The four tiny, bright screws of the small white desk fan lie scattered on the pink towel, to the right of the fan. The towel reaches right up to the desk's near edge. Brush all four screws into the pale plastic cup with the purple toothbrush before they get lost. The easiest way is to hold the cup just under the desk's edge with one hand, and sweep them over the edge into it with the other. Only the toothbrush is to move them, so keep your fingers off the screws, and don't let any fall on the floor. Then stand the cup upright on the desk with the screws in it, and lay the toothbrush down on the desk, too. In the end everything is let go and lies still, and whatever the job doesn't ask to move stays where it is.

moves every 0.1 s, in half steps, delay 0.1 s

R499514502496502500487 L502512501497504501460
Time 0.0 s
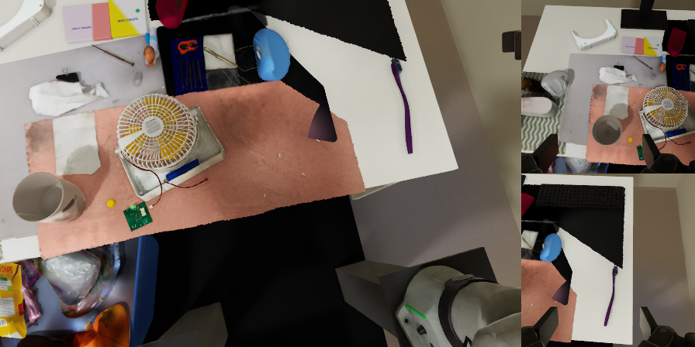C579 R580596311486588546596501526087e603549161 L403591263487586549596499527088e462551122

R500528504492506499487 L504522502496510500460
R501558507486512498487 L505544504491520500460
R501580512479518497500 L506562505488528501470
R500578515479518497500 L507560508488528501486
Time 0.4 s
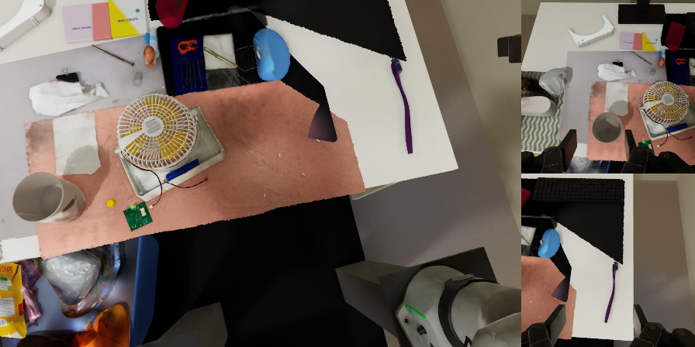C579 R580600310488590542597502524074e602547163 L404595263489587547597501523050e462550122

R498584519477520496500 L508564512488530501494
R499586522477520496500 L505564513488532503500
R497590521476522496500 L503568512488534503500
R497594521475522497500 L502570514488534503500
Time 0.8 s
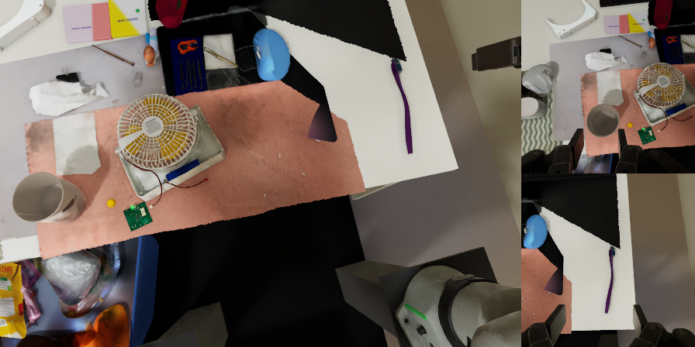C579 R581613312493594532599502516074e599539171 L406605263495590542600501508040e457547124

R496596523475522497500 L502572514487534505500
R496594523475522497500 L503572512487534505500
R496592523477520498500 L503572512487536505500
R494592524478520499500 L503572512487536505500
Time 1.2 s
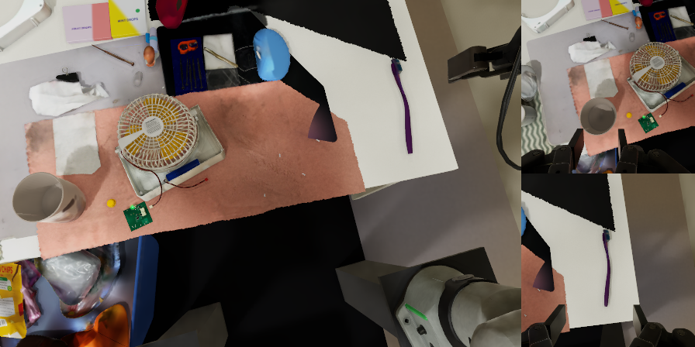C579 R581628313498598520600501506074e595530184 L407616264501593536600502491040e451541128

R494588524481518498500 L503572512487534505500
R493590521485514500500 L503572512485534504500
R493590516489512500500 L503574512485534504500
R493590515493510501500 L501572513485534504500
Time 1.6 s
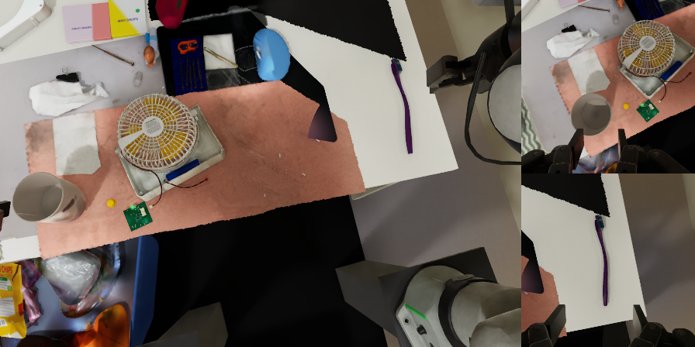C579 R581643314500599511600500500074e592523200 L409626264506596529597502474040e445536134

R494592508497508501500 L501574513487534505500
R494596504499506502500 L498576514487534505500
R495596498 L498574514487532505500
R495568498 L495552511491522505500
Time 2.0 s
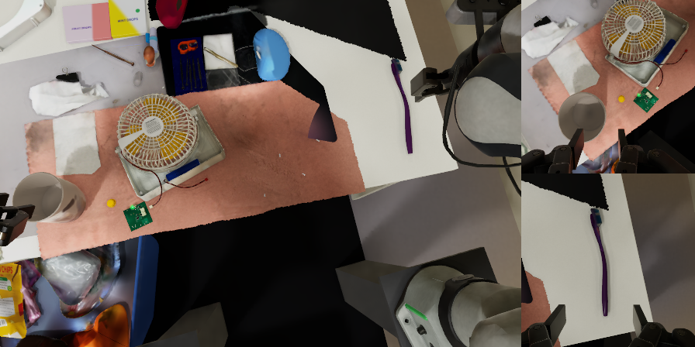C579 R581657315500600509600500498074e591521214 L410637265509597521591500459040e439530143

R496560498 L494550513494516504500
R496550500 L492546512496514505500
R496548500 L492544512497512503500
R496546498 L493544510497510503500
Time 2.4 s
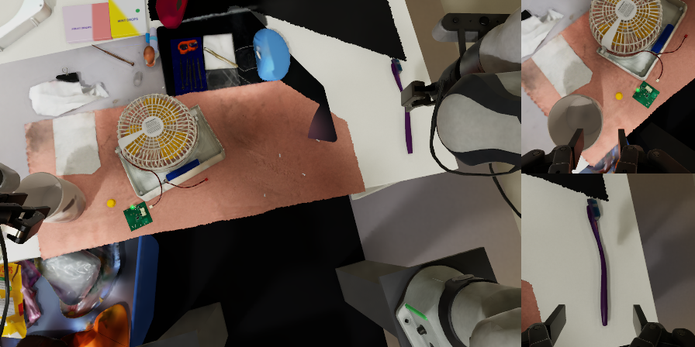C579 R581666315500600508600500498074e590520224 L411646266510598516588499452040e436526152

R496540498 L494540508498508504500
R496530500 L495530506499508502500
R496522500 L497524507499506502500
R496518500 L498520505
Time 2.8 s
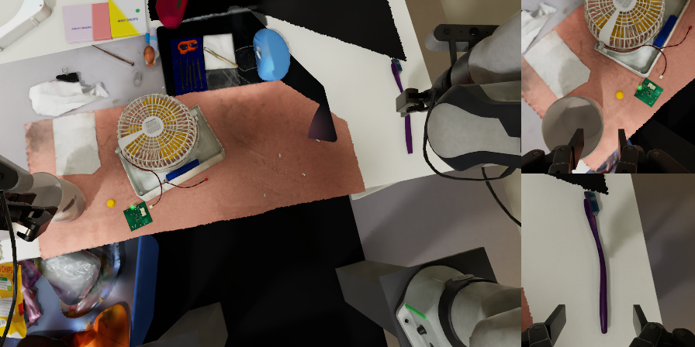C579 R581672314500600508600500498074e589521231 L410651266510599514586499449040e434524158

R496514500 L498520505
R496516500 L499520506
R496516500 L499522506
R496514500 L500520504
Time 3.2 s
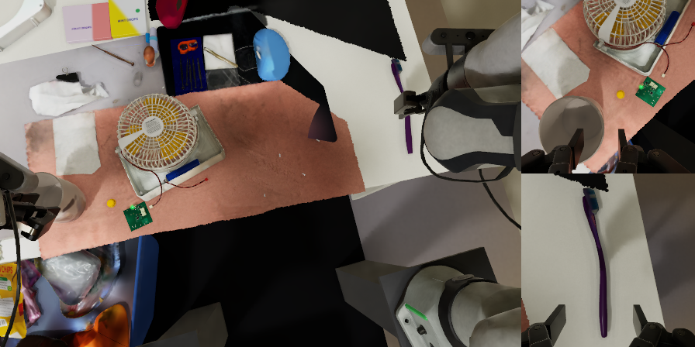C579 R581675314500600508600500498074e589521234 L410653267510599514586499449040e434524161

R496510500 L501514503
R496504500 L501510503
R496500500 L503504503
R495498502 L502502505
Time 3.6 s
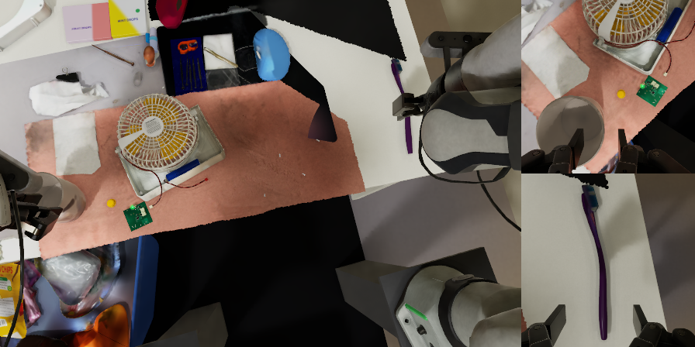C579 R581676314500600508600500498074e589522236 L410655266509599513586499449040e433523163

R495498502 L502502505
R496498500 L502502505
L501504503
hold
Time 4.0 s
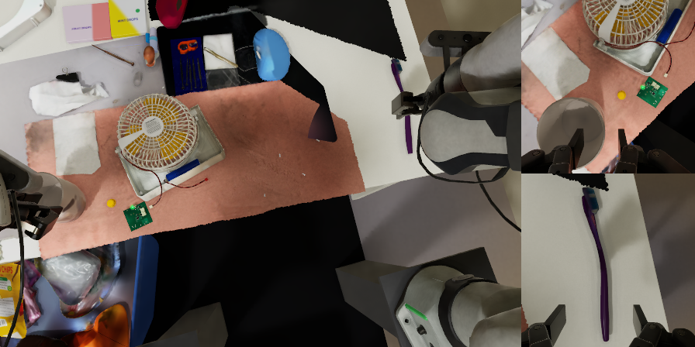C579 R581676315500600509600500497074e588522236 L410655267509599514585499448040e433523163

hold
hold
hold
hold
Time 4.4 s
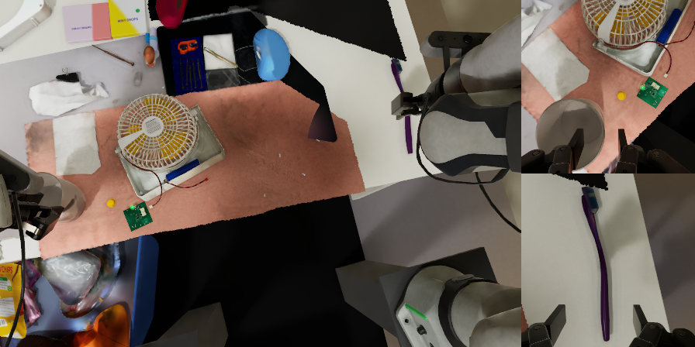C579 R581676314500600509600500496074e588522236 L410656267510598514585499448040e433523163

hold
hold
R502514496 L501508498
R505530494 L502516496
R506548492 L502528495
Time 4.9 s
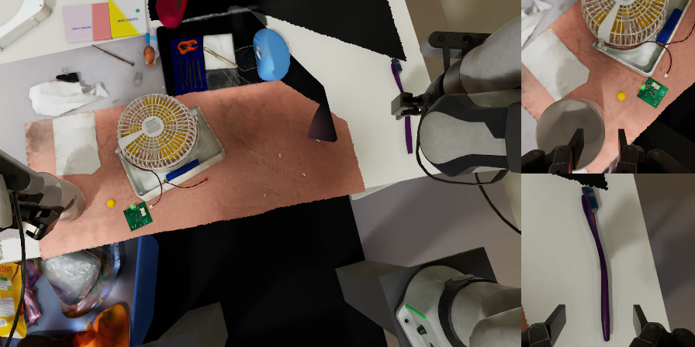C579 R580677314500600510600500496074e588522237 L410656267510598514585499448040e432523164

R508558493 L502536495
R506552496 L502532496
R504548500 L501532498
R503540503 L502530501
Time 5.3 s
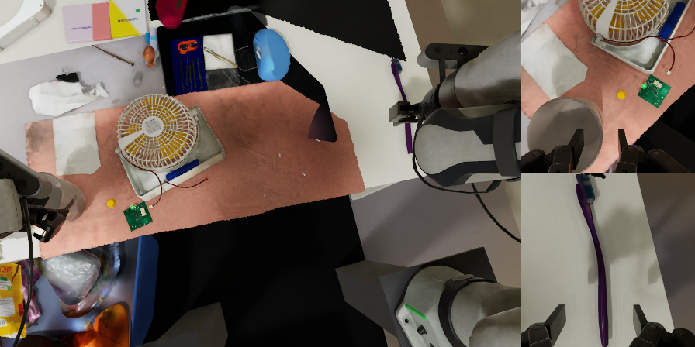C579 R581682312500599510600501495074e588523242 L410660266509599514585500447040e432522167

R503530508 L502522501
R502522510 L504522502
R503518512 L504520500
R502516514 L504520500
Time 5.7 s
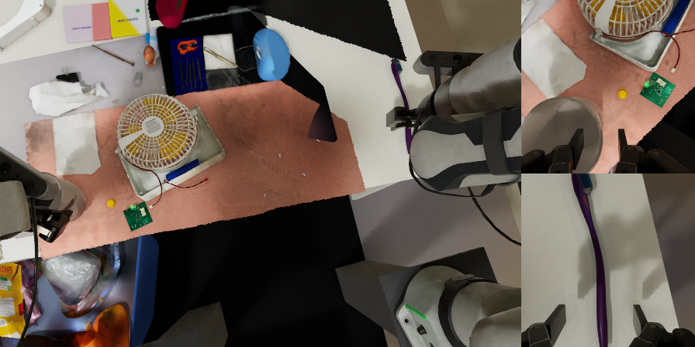C579 R581686311500600510600501495074e588524247 L410664266508599514585500447040e431522172

R503514512 L504518500
R503516512 L504518500
R503516512 L504518502
R503516512 L504514502
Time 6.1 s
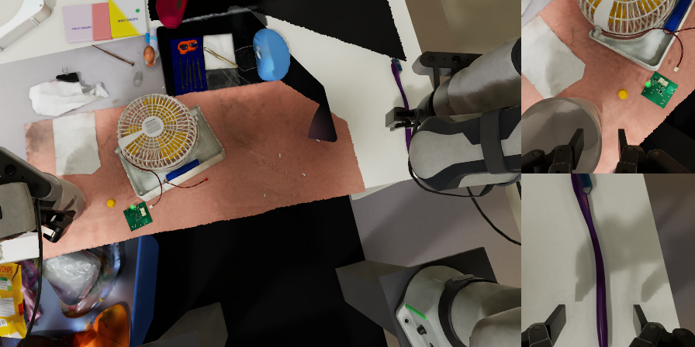C579 R581687312500600510600501495074e587525248 L410667266509599514585500447040e431521175

R503514512 L504510500
R503512512 L504504500
R503510512 L504502500
R503508512 L504500502
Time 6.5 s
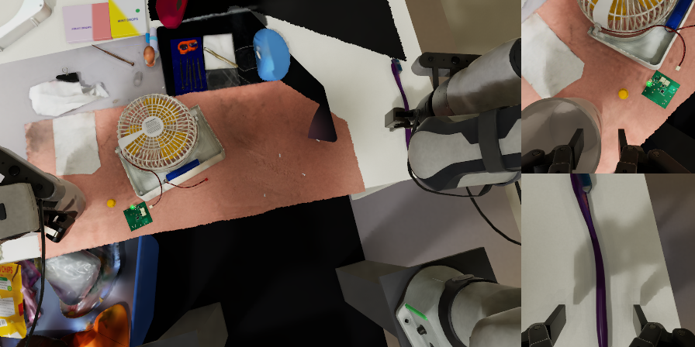C579 R581688312500600510600501495074e587525250 L410668266508599514585500447040e431521177

R502508510 L504500502
R504508506 L504500502
R504506502
hold
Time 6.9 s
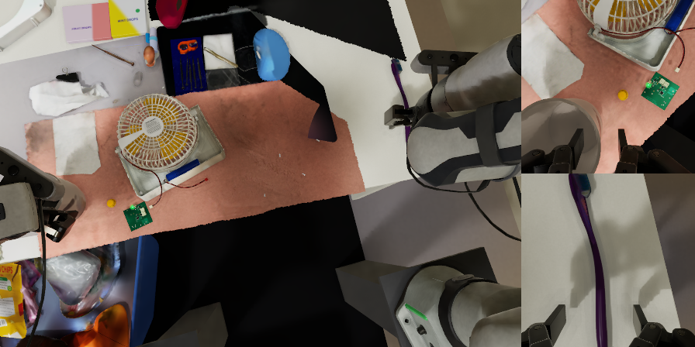C579 R581689313500600509600501495074e587526251 L410668266509599514585499448040e430521177

hold
R499496497
R498496499
R498496499
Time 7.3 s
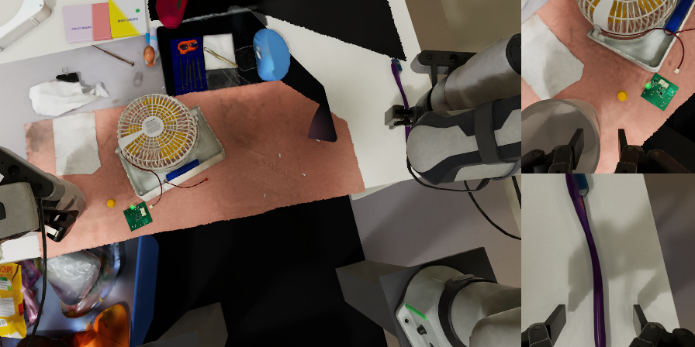C579 R582689313500600509600501495074e587526252 L410668266510599514585499448040e430521177

R498496499
R499496497
R499496497
R501496498
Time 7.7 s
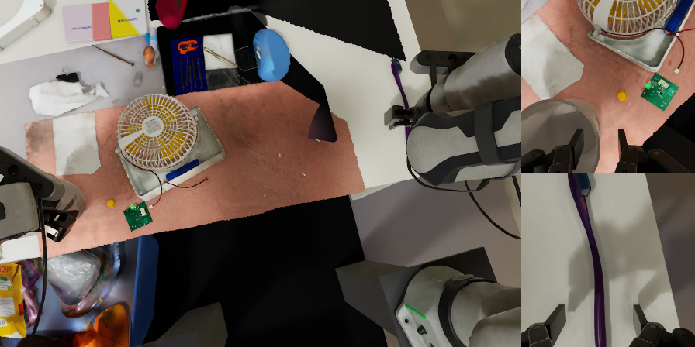C579 R581689313500600509600500496074e587526252 L410668266510599514585499448040e430521177

R501496498
R501496498
R501496498
R501496498
R501496498
R501496498
R501496498
R500498496
R500498496
R501500494
R500500496
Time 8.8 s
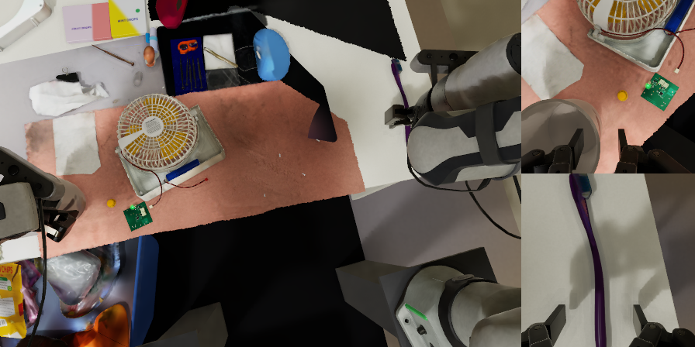C579 R581689314500600509600500496074e587526252 L410668266510599514585499448040e430521177

hold
hold
hold
hold
R500500500498500499460 L500500500500500500461
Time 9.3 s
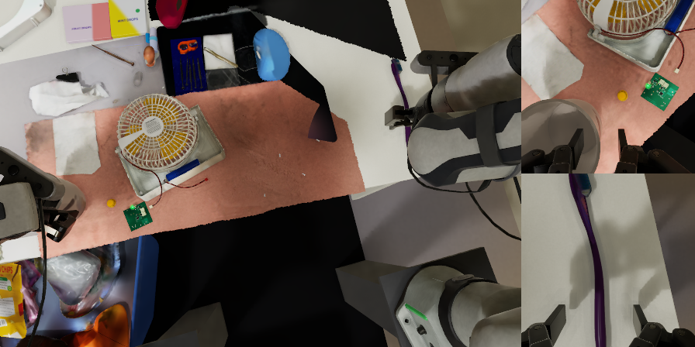C579 R581689313500600509600500496074e587526252 L410668266510599514585499448040e430521177

R500500500498500499460 L500500500500500500461
R500500500498500499460 L500500500500500500462
R497500501500502500460 L500500500500500500479
R497500501500502500460 L501500498500500500494
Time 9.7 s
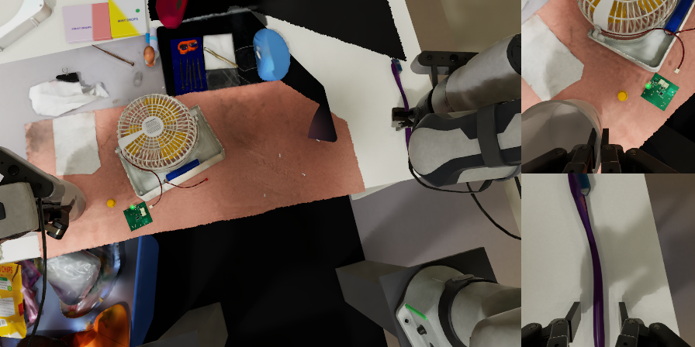C579 R582689313500600509600500497038e587526251 L410668266510599514585499448007e430521177

R497500501500502500466 L501500498500500500494
R499500502500502500474 L501500498500500500494
R499500502500502500489
R499500502500502500489
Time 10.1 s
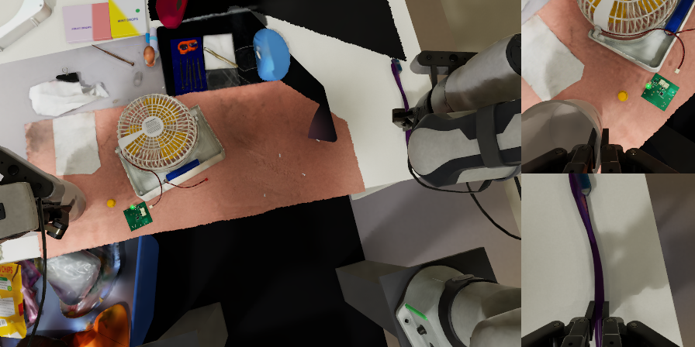C579 R581689313500600509600500496010e587526251 L410668267510598514585499448007e430521177

R499500502500500500489
hold
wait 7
R499492502 L504484500
R500486500 L505468502
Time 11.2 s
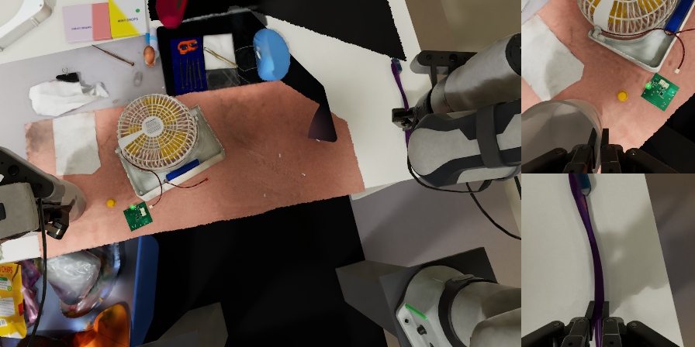C579 R581689313500600509600500496010e587526251 L410668266510598514585499448007e431521177

R500466500 L525436507497506501494
R500450500 L542404510497508503494
R499444502499496502490 L560392514496512505494
R498442499498492504490 L566394515497512507494
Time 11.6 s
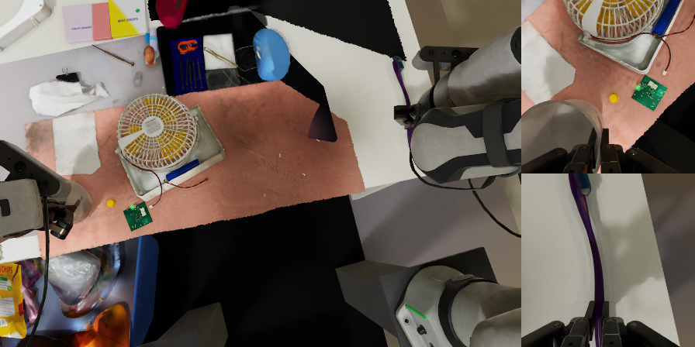C579 R581685313500600508600500496010e588524247 L415664267510599511583498444007e432522172

R496448498497488503490 L568406509496514509494
R495462498496484505490 L573430498495514511494
R491472500493480506490 L579446494495516511494
R490482502490476508490 L586456490493516510494
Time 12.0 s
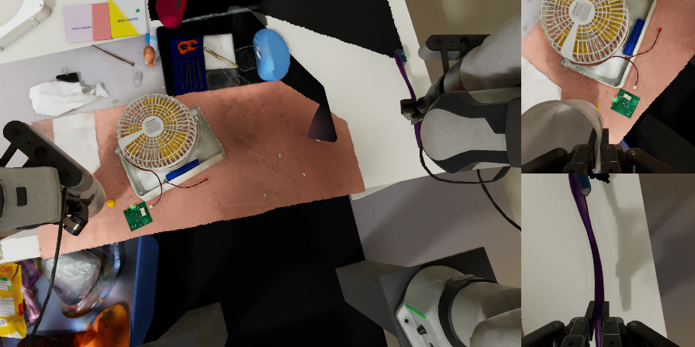C579 R582677313500600506600500502010e589522237 L427653268509599508578498438007e434523162

R489490504492482507490 L561466492496512509494
R489496506492480507490 L561474486497512507494
R489500506491478509490 L566478481499512506494
R487502505489474510490 L580480475499514506494
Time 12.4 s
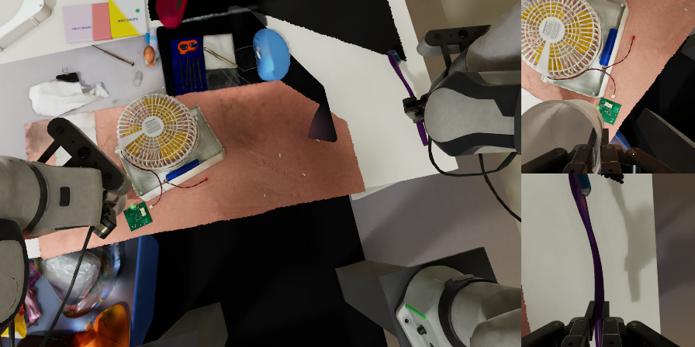C579 R581675313498600501599501512010e589521235 L438651266506600504572498431007e434524159

R488502508491480509490 L567480478500510504494
R487504509490478508490 L573480478500512504494
R484506510489476510490 L579480476498512504494
R482508510486472511490 L591480473499514502494
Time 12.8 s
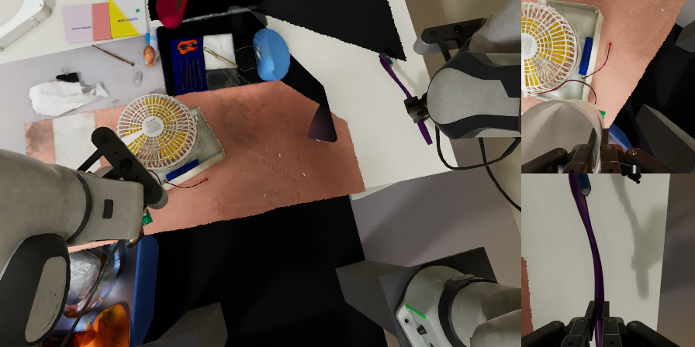C579 R580673313496600496597504524010e589521235 L448652263504600503566500425007e433524158

R485512513489478510490 L573480478499510502494
R485516513489478510490 L576480477499510502494
R485518513489476510490 L579480476499510502494
R483520512486472511490 L589480472499512502494
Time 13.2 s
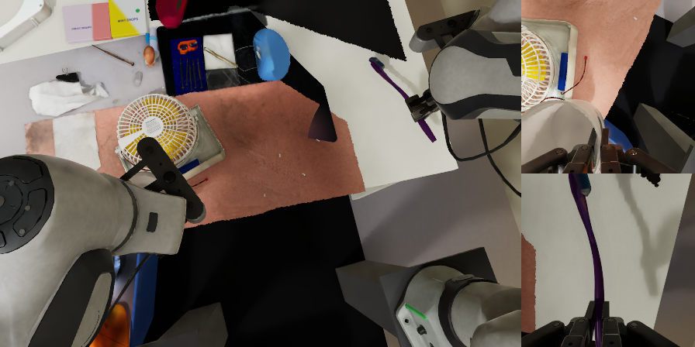C579 R580672313495599490593508535010e589522236 L460652260503600502560500420007e433524158

R483520512489480510490 L573480478499510502494
R483518514489478510490 L576484477498510504494
R483518514486476511490 L581486477498512504494
R481518513485472513490 L590488475497512503494
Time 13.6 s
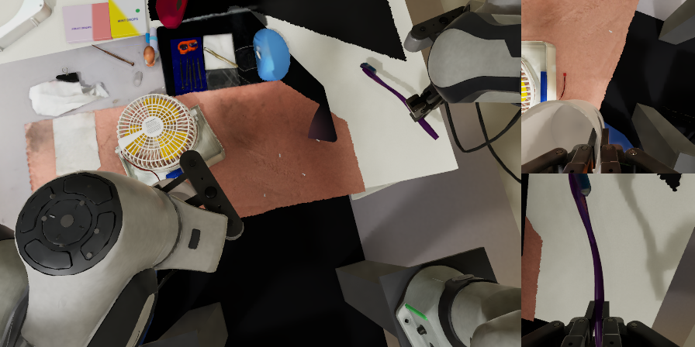C579 R579672313495599484588512546010e589522239 L471652257502600501553500415007e432524159

R482518516489478510490 L574488483497510503494
R482520516489478510490 L577496485497508503494
R481520513486476511490 L583504487497508503494
R481520513485472513490 L597510485497510503494
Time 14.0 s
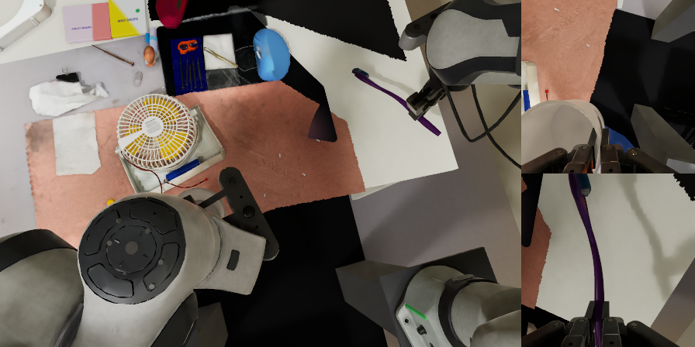C579 R578671313495597478582517555010e588523242 L481653252501600501546500411006e432524160

R483520514489478510490 L582510493497508503494
R482520516489478510490 L585516492497506501494
R481522513486474511490 L589520492498506499494
R479520512484470510490 L600526488498508499494
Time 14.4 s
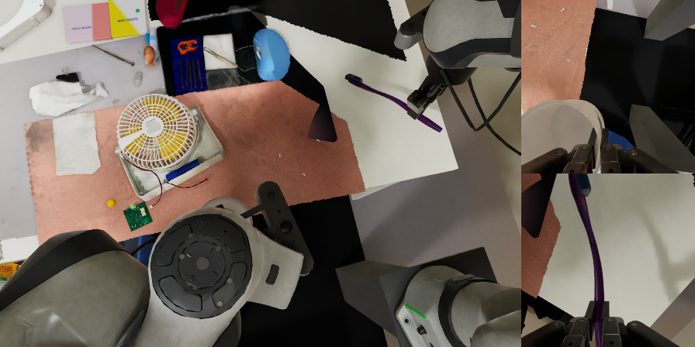C579 R577670314495596472575522563010e587524246 L491655249500600500541500409006e435522166

R483522514487476509490 L586520490
R483522514487474509490 L588522490497506501494
R485522513487472509490 L593524489498506499494
R485522513487468509490 L602528487498506499494
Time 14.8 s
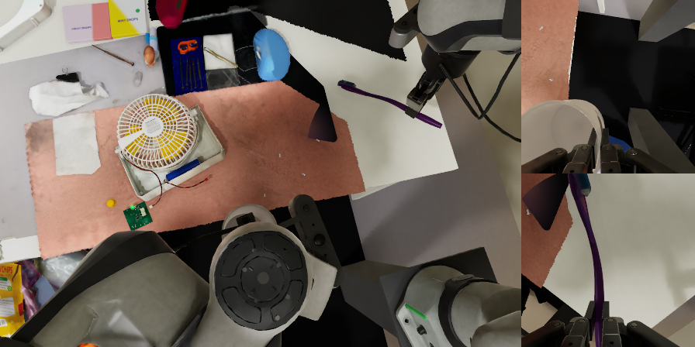C579 R576670314496594466566528569010e587525249 L501659246500600500535500406006e440521173

R488522512490474508490 L586522489
R487524514488472508490 L586534490500504500494
R488524512486468507490 L586544495500504500494
R486522511485466509490 L587554498503506499494
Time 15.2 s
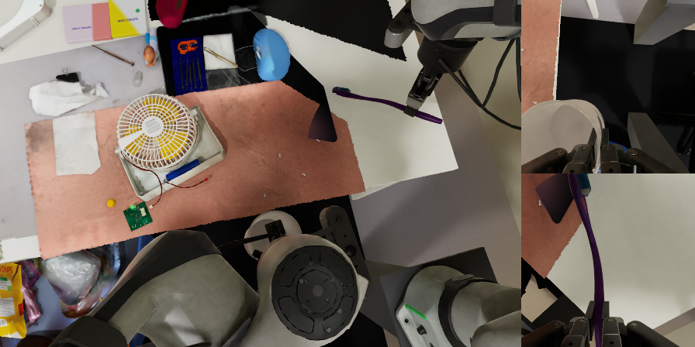C579 R575669314498592461557534575010e586527253 L511664243500600500531500405006e447521180

R484524515484466510490 L582568502504506502494
R484524515484464510490 L576580511504504502494
R484524515482464510490 L572588515504504502494
R485526513488472508490 L559568516
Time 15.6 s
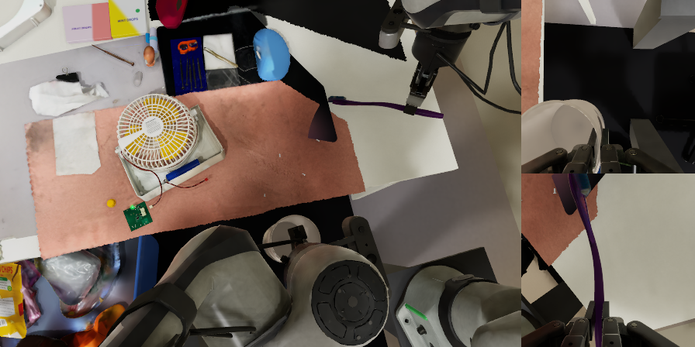C579 R574668315502589455544540580010e585528256 L520673242500600502528502404006e456522190

R483528512487474509490 L558570517504502502494
R484528510487472509490 L558572522
R485526509484468510490 L561578525507500503494
R484528510487474509490 L551564523
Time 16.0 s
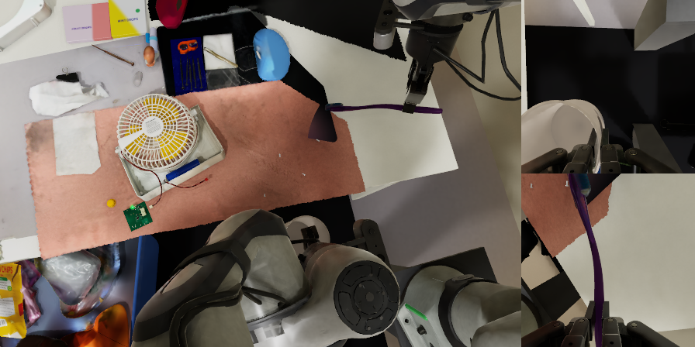C579 R573668315506587450533545583010e584530260 L526684243499600504526504404006e466527203

R480532511490478508490 L554572522505502502494
R479538508490480508490 L555576523506502501494
R478540505490478508490 L559584525509502500494
R480538506490482508490 L550566520506502501494
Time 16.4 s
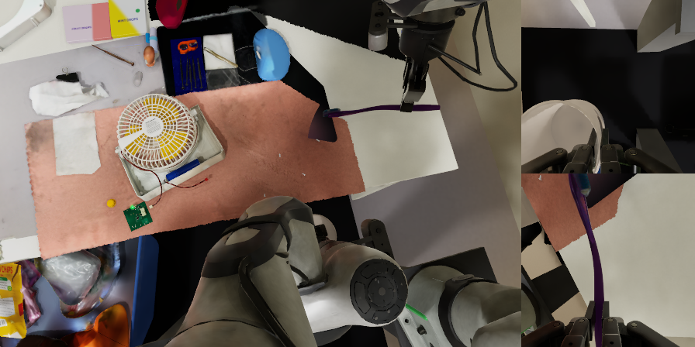C579 R572668315509585448525549584010e583532263 L531694244498600505525506403006e475533211

R476542504492486507490 L547572521508502501494
R472548503492488507490 L547578528510502502494
R472548503495490506490 L545574531513502501494
R472554503495492506490 L538574542514500502494
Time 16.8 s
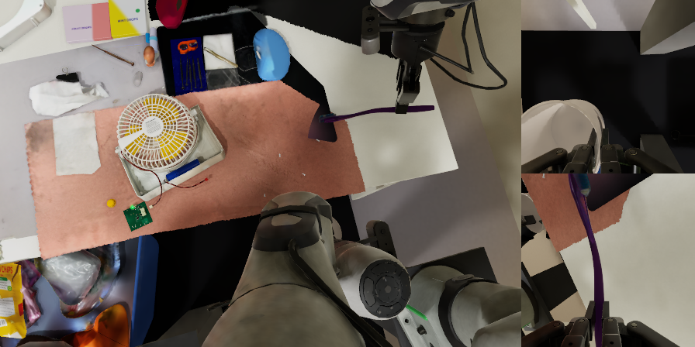C579 R570670315511584446521551583010e581533265 L536705246497600508524508403006e485541215

R476554504497492507490 L533570548516500503494
R477552507498494505490 L527556547514500502494
R481550509499494506490 L521538551514500502494
R482548510499496506490 L516524551513500501494
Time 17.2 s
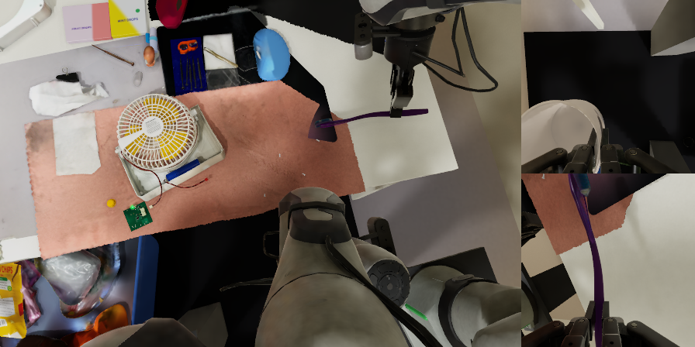C579 R568673314512583445520553583010e580535267 L538714250495599513523514404006e494549216

R484544510499496506490 L513512550511500500494
R484542510499496506490 L511506544512500499494
R484542510501496507490 L511504538510500498494
R484540510501496507490 L511504529509500500494
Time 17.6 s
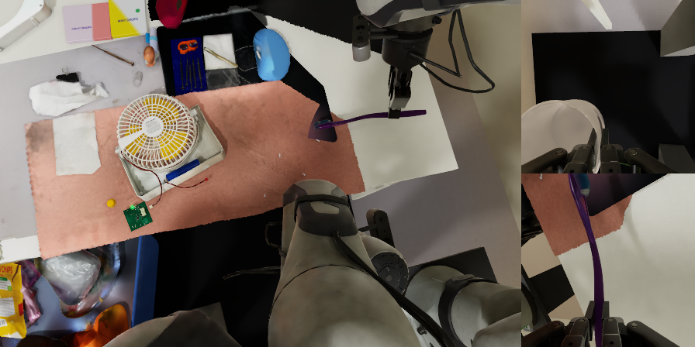C579 R568674314512582444520553583010e580535268 L538717256495599516523517404006e497552216

R485540509501496507490 L511504525508500501494
R485540509499496506490 L511504525508500501494
R485540509499496506490 L509504528508500501494
R485540509499496506490 L509504528508500501494
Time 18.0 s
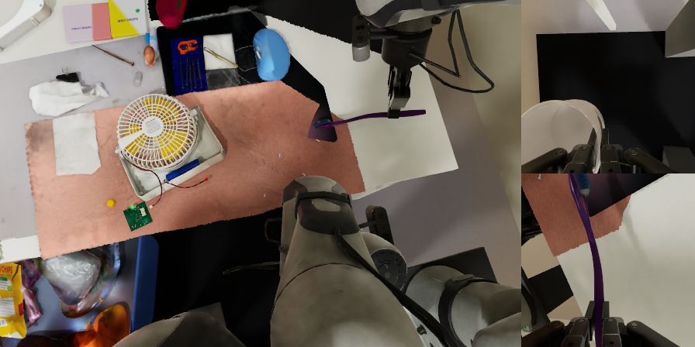C579 R568675314512583445519553583010e580536268 L538717258495598518523519404006e498553216

R488536508499496506490 L509504524506500501494
R491526505 L509504519506500501494
R494512504 L510502516506500501494
R497500503 L509502513
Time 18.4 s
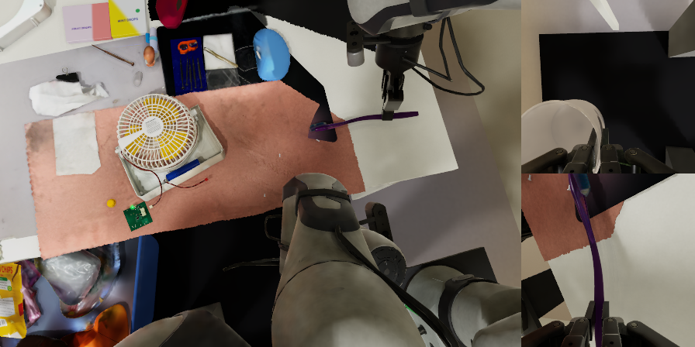C579 R567680315512583445517553583010e579538271 L538717260494598519523520405006e498553216

R497492501 L510502511
R496492498 L510502511
R498492495 L510502511
R499492493 L507502508
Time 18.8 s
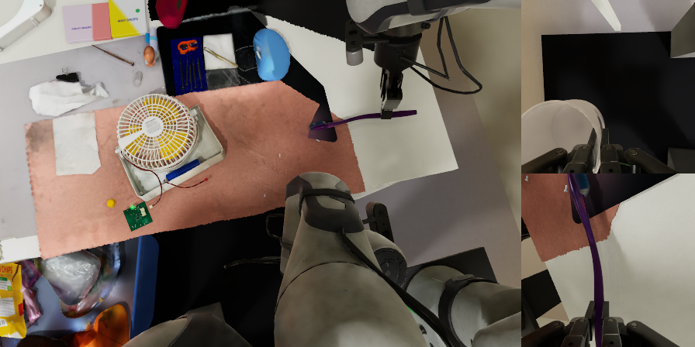C579 R567681316512583445516553583010e579539272 L538717261494598520523521405006e499554216

R499492493 L502502505
R499492493
R497494492
R497494492
